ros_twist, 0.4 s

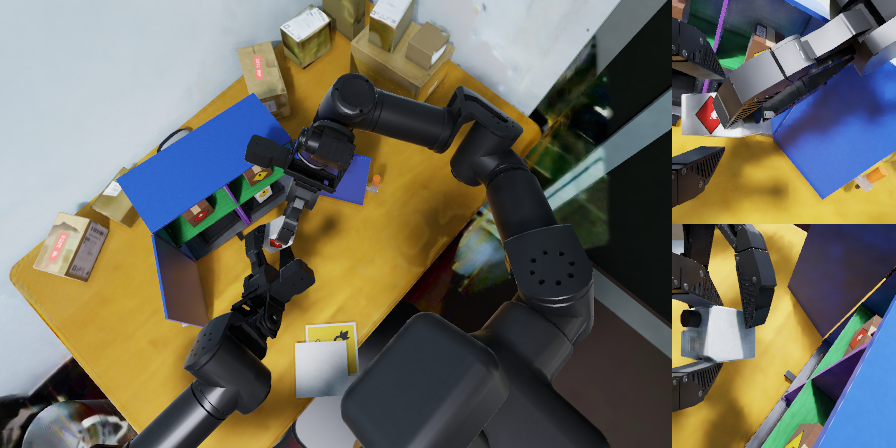R 424 -88 168, 2 51 -86, 52 -74 -43, 58. L 432 -58 154, 61 -55 -56, -73 -12 -67, 72. Camera 163 26 1028, 21 -22 -95, -73 -69 0

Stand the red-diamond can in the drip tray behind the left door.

right_twist: {linear: {x: 0.000, y: 0.000, z: 0.000}, angular: {x: 0.00, y: 0.00, z: 0.00}}
right_gripper: {position: 0.028}
left_twist: {linear: {x: 0.010, y: -0.010, z: -0.010}, angular: {x: -0.01, y: 0.01, z: -0.02}}
left_gripper: {position: 0.023}
